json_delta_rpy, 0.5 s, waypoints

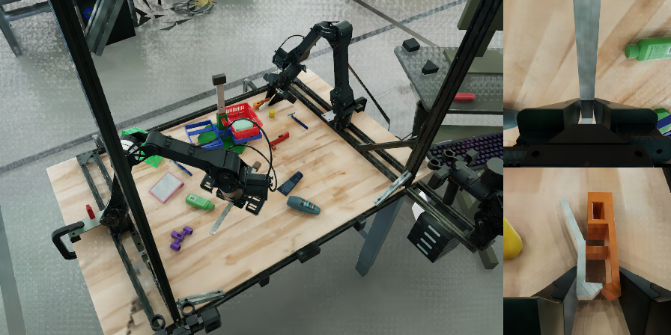R 279 -293 13, 1 71 -70, 100 -1 0, 26. L -164 131 117, 34 -27 -90, 83 53 16, 14. Camera -791 462 1036, 57 -36 -74, -53 -85 0

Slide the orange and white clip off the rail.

{"right": {"position": {"x": -0.4, "y": 0.1, "z": -0.2}, "grip": 0.00}, "left": {"position": {"x": 16.9, "y": -1.7, "z": -49.4}, "rotation": {"roll": -7.1, "pitch": 2.2, "yaw": 25.5}, "grip": 0.00}}
